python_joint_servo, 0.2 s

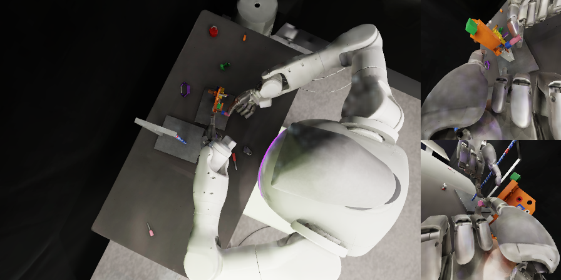R joints 31 -67 23 107 16 -2 -12, 368 -112 119, 32 93 18, 4 -20 98, 11, tips -47 -78 195, -46 -94 195, -29 -70 100, -9 -76 95, 8 -85 85. L joints 83 -38 -13 106 26 -47 -27, 408 -51 146, 15 -94 -32, -5 31 -95, 58, tips -53 63 197, -51 132 197, -23 78 97, -4 79 90, 17 85 83. Camera 347 107 1089, 4 -9 -100, -90 -44 0
right.servo_j([0.545, -1.166, 0.405, 1.866, 0.288, -0.039, -0.213])
right.gripper.move(0.011)
right.move_thumb(-0.047, -0.078, 0.195)
right.move_index(-0.046, -0.094, 0.195)
right.move_middle(-0.029, -0.070, 0.100)
right.move_ring(-0.009, -0.076, 0.095)
right.move_little(0.008, -0.085, 0.085)
left.servo_j([1.453, -0.666, -0.224, 1.848, 0.449, -0.815, -0.473])
left.gripper.move(0.058)
left.move_thumb(-0.053, 0.063, 0.197)
left.move_index(-0.051, 0.132, 0.197)
left.move_middle(-0.023, 0.078, 0.097)
left.move_ring(-0.004, 0.079, 0.090)
left.move_little(0.017, 0.085, 0.083)

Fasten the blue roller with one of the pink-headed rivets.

right.servo_j([0.540, -1.147, 0.407, 1.837, 0.304, 0.001, -0.216])
right.gripper.move(0.000)
left.gripper.move(0.061)
left.move_thumb(-0.053, 0.064, 0.197)
left.move_index(-0.051, 0.131, 0.197)
